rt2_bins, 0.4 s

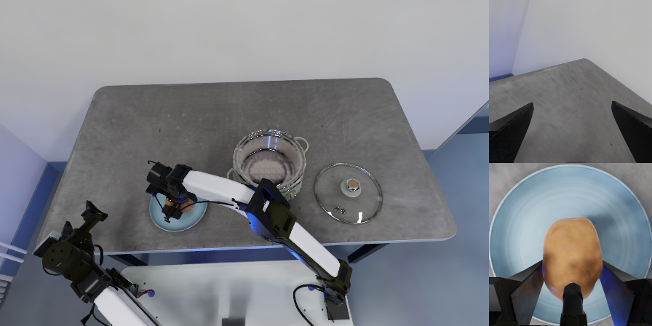R 267 163 43, 14 20 -97, 91 -42 4, 56. L 198 423 153, 88 42 -22, 48 -75 46, 88. Camera -91 -46 867, 52 -1 -85, -4 -100 -1

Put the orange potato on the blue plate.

0 129 128 128 128 130 127 30 128 128 128 128 128 128 0
